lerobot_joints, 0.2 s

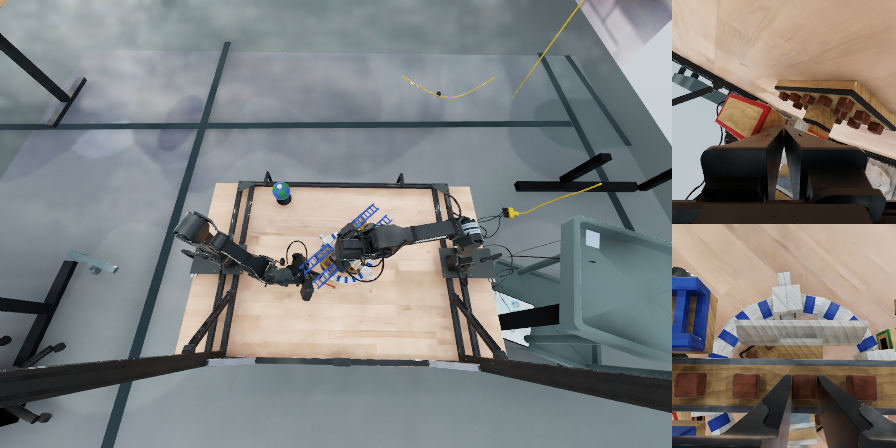R joints 9 111 105 -66 24 50, 7 -16 205, 36 35 -87, 69 -72 0, 13. L joints -21 93 25 36 -27 -46, -71 88 79, 13 -87 -47, 83 36 -44, 0. Camera -290 22 1046, 41 1 -91, 2 -100 0
{"right_j1.pos": 8.7, "right_j2.pos": 111.3, "right_j3.pos": 105.4, "right_j4.pos": -65.6, "right_j5.pos": 24.3, "right_j6.pos": 50.3, "right_grip.pos": 17, "left_j1.pos": -21.5, "left_j2.pos": 92.7, "left_j3.pos": 24.7, "left_j4.pos": 36.3, "left_j5.pos": -27.0, "left_j6.pos": -45.7, "left_grip.pos": 0}

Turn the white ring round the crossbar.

{"right_j1.pos": 8.7, "right_j2.pos": 111.3, "right_j3.pos": 105.4, "right_j4.pos": -65.6, "right_j5.pos": 24.3, "right_j6.pos": 50.3, "right_grip.pos": 0, "left_j1.pos": -21.5, "left_j2.pos": 92.7, "left_j3.pos": 24.7, "left_j4.pos": 36.3, "left_j5.pos": -27.0, "left_j6.pos": -45.7, "left_grip.pos": 0}
